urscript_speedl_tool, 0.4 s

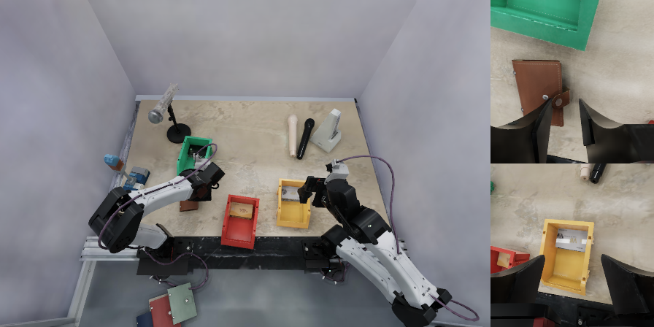R 246 793 332, -20 57 80, 97 24 7, 86. L -175 928 365, -19 88 44, 98 17 9, 35. Camera 962, 1 87 48, 100 -1 0

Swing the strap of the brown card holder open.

speedl(in_tool([0.000, 0.000, 0.000, 0.00, 0.00, 0.00]), a=5) # right
rq_move(0) # right
speedl(in_tool([0.005, 0.034, -0.007, -0.07, -0.01, -0.05]), a=5) # left
rq_move(188) # left
